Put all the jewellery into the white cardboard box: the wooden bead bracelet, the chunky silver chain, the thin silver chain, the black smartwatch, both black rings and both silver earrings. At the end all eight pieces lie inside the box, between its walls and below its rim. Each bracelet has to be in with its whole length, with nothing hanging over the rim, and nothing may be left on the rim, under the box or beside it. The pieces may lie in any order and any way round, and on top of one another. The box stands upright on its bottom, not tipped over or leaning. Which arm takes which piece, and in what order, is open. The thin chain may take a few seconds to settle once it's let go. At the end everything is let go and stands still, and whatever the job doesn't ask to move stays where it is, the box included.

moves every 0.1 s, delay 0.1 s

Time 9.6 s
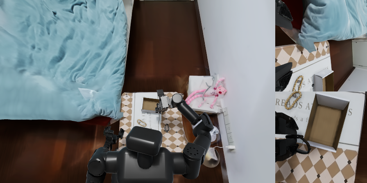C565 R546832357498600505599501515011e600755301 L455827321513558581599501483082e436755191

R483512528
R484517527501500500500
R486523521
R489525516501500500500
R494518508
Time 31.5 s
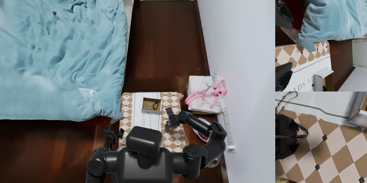C565 R570859323500600499597501523005e622751283 L455827321513558581599501483082e436755191

R500500500500500500495
R500500500500500500504
R499490501
R499479501
R496464506
R493454511502499500500
R486450519503498501500
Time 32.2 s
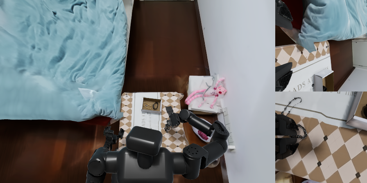C565 R569847324500600499597500523005e623747285 L455827321513558581599501483082e436755191

R482450523503497501500
R478454529503497501500
R474457531503497501500
R472463534503497501500
R470466537503497500500
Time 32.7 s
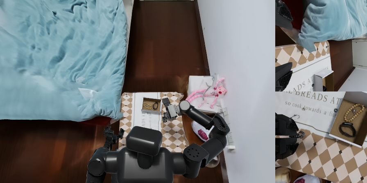C565 R557825337498600502596501528005e619742294 L455827321513558581599501483082e436755191

R473474534502497500500
R477482529502498500500
R480489527502498500500
R478491527e478485524
R477495528502498501500e476483525
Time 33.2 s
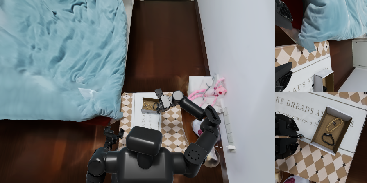C565 R544816351497600505595501532005e607740306 L455827321513558581599501483082e436755191

R479497530502498500500
R479506526501498499500
R479512526501499500500
R482521521501499500500
R485526519501499500500
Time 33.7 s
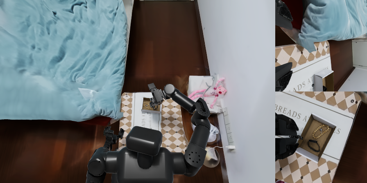C565 R533820365497600509594500535005e593738315 L455827321513558581599501483082e436755191

R488531513500498500500
R490534510500498500500
R493536507
R494536504500499500500
R498522501
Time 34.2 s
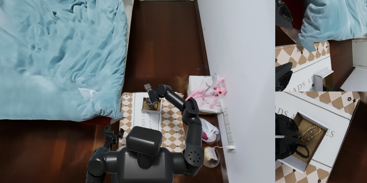C565 R528836371496599510592499539005e581741318 L455827321513558581599501483082e436755191

R498520500
R497522503
R497524500500500500500
R500514500
R500512499
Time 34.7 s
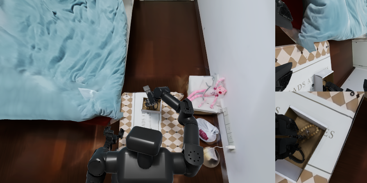C565 R527845372496599511592499539005e575744318 L455827321513558581599501483082e436755191

R498512501
R498512499
R499510499
R499509500
R499509500
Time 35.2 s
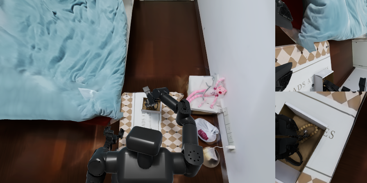C565 R526850373496599511592499539005e572745317 L455827321513558581599501483082e436755191

R499509500
R500509499
R500506499
R501503498
R500502498
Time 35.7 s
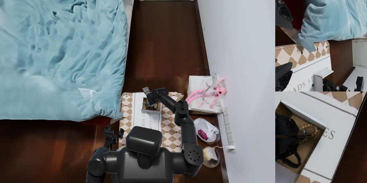C565 R526852373496599511592499539005e569746317 L455827321513558581599501483082e436755191

R500502498
R500502499
R500502498
R500501498
hold
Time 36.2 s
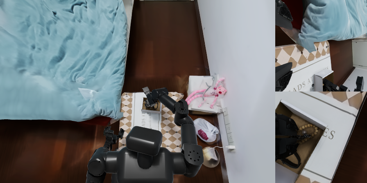C565 R526853373496599511592499539005e569746317 L455827321513558581599501483082e436755191

hold
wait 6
R501500500500499500514
R501499500500499500513
R500497501500500500511
R498494502
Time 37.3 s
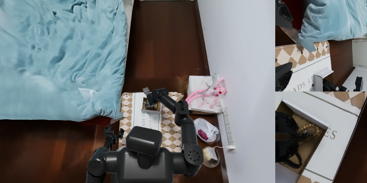C565 R526853372497599510592499539017e572746317 L455827321513558581599501483082e436755191

R499482499
R501470497501498501500
R504461485501493501500
R505456472500489500500
R505465468499488500500
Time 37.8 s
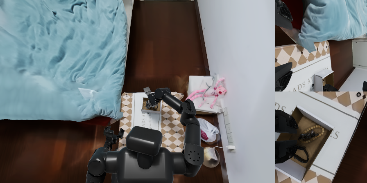C565 R530840365497600508589499545017e582744316 L455827321513558581599501483082e436755191

R504474472499489500500
R507488470499490500500
R508497469500490500500e522507488
R509506466499489499500e518510487
R507510466498489500500
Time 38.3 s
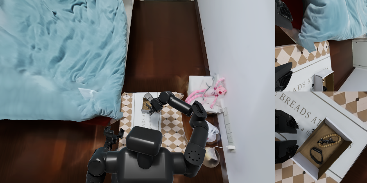C565 R535836349498600506579498561017e596744312 L455827321513558581599501483082e436755191

R507511468498489500500
R509513467498489499500
R508514467499489499500
R509515467499489499500
R508515466498489500500
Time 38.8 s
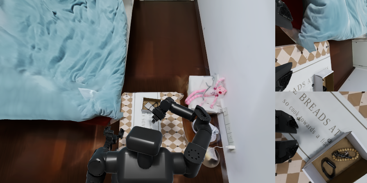C565 R540842333499600503567498574017e602748306 L455827321513558581599501483082e436755191

R508514467498490500500
R509514467498491499500
R508514469498492499500e508500494
R506512473498493500500e507498496
R506509481499494500500
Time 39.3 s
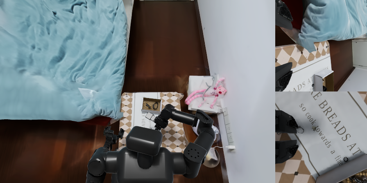C565 R544850318500600500555500584017e607750301 L455827321513558581599501483082e436755191

R503504490500497500500
R502503491500498500500
R502504491500498500500
R502505490
R501503492500498500500
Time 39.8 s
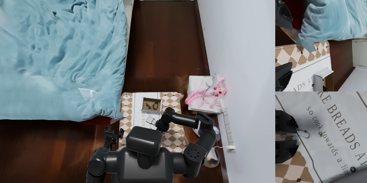C565 R546853312500600499551500586017e608750300 L455827321513558581599501483082e436755191

R501502494e502496502
R501503494500498500500e501495502
R503502495
R502502495500498500500
R501501497
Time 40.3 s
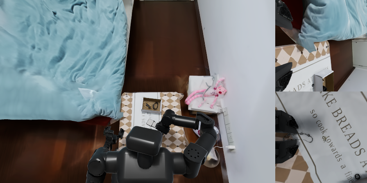C565 R547854309501600500549500587017e609750299 L455827321513558581599501483082e436755191

hold
hold
hold
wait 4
R500504502500500500516
R500508502500500500516
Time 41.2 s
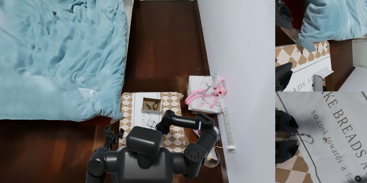C565 R548855309500600499548500588020e609750299 L455827321513558581599501483082e436755191

R499509501500500500513
R499508498499500500506
R499508499
R499506500
R499505499
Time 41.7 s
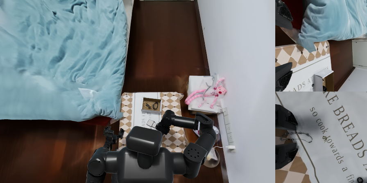C565 R548858309500600499548501588034e608751299 L455827321513558581599501483082e436755191

R499505499
R498504499
R498502499
hold
hold
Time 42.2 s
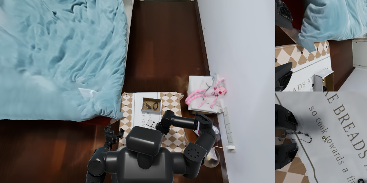C565 R547859309500600499548501588034e608752299 L455827321513558581599501483082e436755191

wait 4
R500500500500500500494
R500500500500500500494
R500500500500500500488
R500500500500500500488
R500500500500500500488
R500500500500500500488
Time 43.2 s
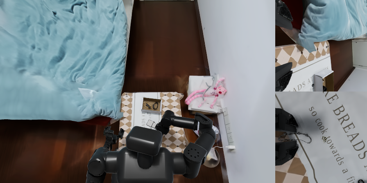C565 R547859309500600499548501588019e608752299 L455827321513558581599501483082e436755191

R500500500500500500489
R500500500500500500491
R500500499500500500493
R500500500500500500494
R501500500500500500495
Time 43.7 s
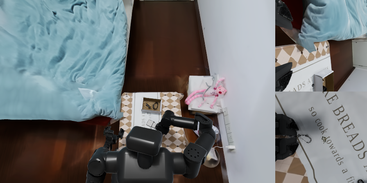C565 R547859309500600499548501588005e608752299 L455827321513558581599501483082e436755191

R501500500500500500495
hold
hold
R501500500500500500504
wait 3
R500490502
R500480504
R496467518502503500500
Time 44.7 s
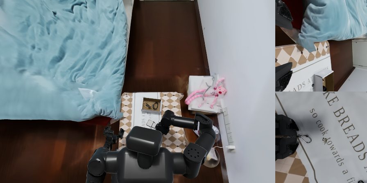C565 R547856309500600498548502588004e608750300 L455827321513558581599501483082e436755191

R492460529503505501500
R489461539503506501500
R489465541503507501500
R488469544503508501500
R489472544503508501500
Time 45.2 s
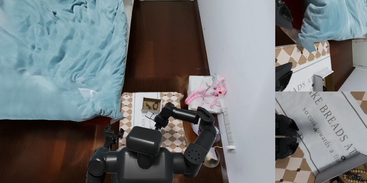C565 R542839324499600500558501582004e606743306 L455827321513558581599501483082e436755191

R489476541503508501500
R491479537503507501500
R491481535502507501500
R490482535502508501500
R490483536503508500500
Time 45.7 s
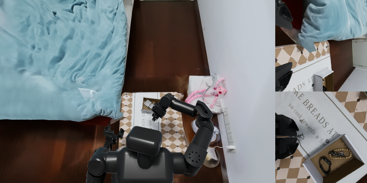C565 R537829341497600503568500573004e599737313 L455827321513558581599501483082e436755191

R490484536503507501500e484484513
R490487537502507501500e482485513
R491490538502507500500
R491498534501507500500
R492504533502507501500
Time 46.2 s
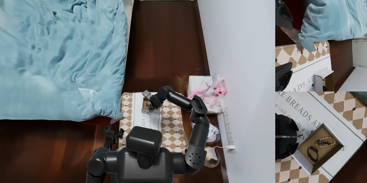C565 R531825358497600506576498565004e590733318 L455827321513558581599501483082e436755191

R493515529502507501500
R492522525501507501500
R494529517500506501500
R497532515501506500500
R498531511500505500500
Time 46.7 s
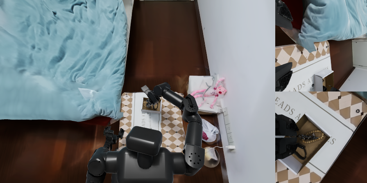C565 R527836370496599510583498556004e579736320 L455827321513558581599501483082e436755191

R497527507500504500500
R500521506501504500500
R501512503
R500510502
R499510503
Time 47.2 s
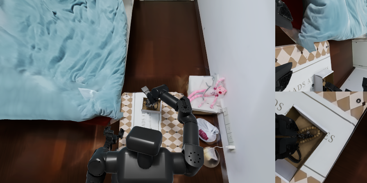C565 R526845373496599511585498552004e573740319 L455827321513558581599501483082e436755191

R499511501
R501509502
R500508502
R500507502
R500507501
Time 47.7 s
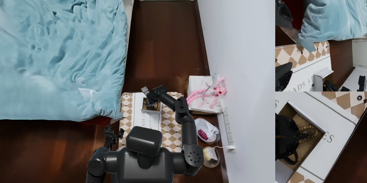C565 R526850374496599511585498552004e569742319 L455827321513558581599501483082e436755191

R500507501
R500505501
hold
hold
hold
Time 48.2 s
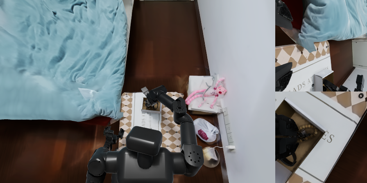C565 R526852374496599511585498552004e567742319 L455827321513558581599501483082e436755191

hold
hold
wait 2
R500499500500501500521
R500498500500501500521
R500497500500501500517
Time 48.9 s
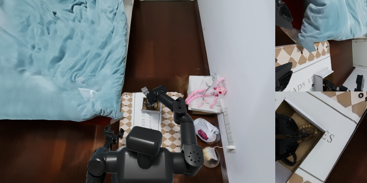C565 R526852374496599511586498552018e568742319 L455827321513558581599501483082e436755191

R500495500500500500507
R501484497
R501472494
R501469488499500500500
R499470480
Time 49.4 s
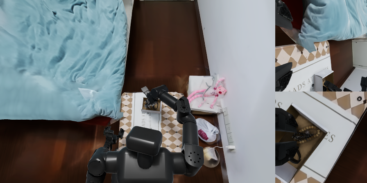C565 R527843371497599510586498551024e575741319 L455827321513558581599501483082e436755191

R501476473499500500500
R501481469498500501500
R500494465498500501500
R501503465498500500500e521519485
R502512463497500499500e516522484
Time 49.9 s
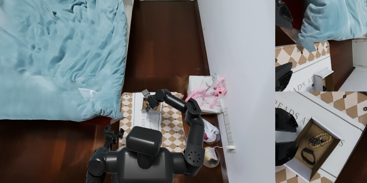C565 R528837356498600507586498550024e588743315 L455827321513558581599501483082e436755191

R500514463497501500500
R502515465497501500500
R503515465
R503516466498500499500
R503517465497500499500
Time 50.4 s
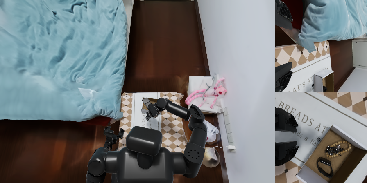C565 R529844339499600503587500549024e594751308 L455827321513558581599501483082e436755191

R502511478
R503509481
R503509482499501499500
R503511477
R503507487e504509491
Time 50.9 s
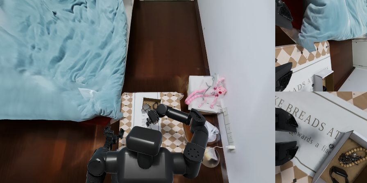C565 R529850328499600500587501549024e597755304 L455827321513558581599501483082e436755191

R503505490e504508492
R502504491
R502505490
R502504491
R502504492
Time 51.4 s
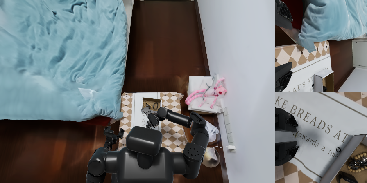C565 R530852324499600500587501549024e598758301 L455827321513558581599501483082e436755191

R502504493
R503504493
R503504492499500499500
R503502495
R501501498
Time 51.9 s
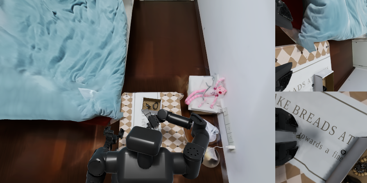C565 R530854321500600499587501549024e599759299 L455827321513558581599501483082e436755191

hold
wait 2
R502504500
R501508499
R501509498
R500508498
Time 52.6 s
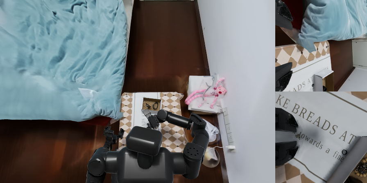C565 R530856321500600499587500549024e599760299 L455827321513558581599501483082e436755191

R501508500
R500507500
R501506499
R500505499
R500503499
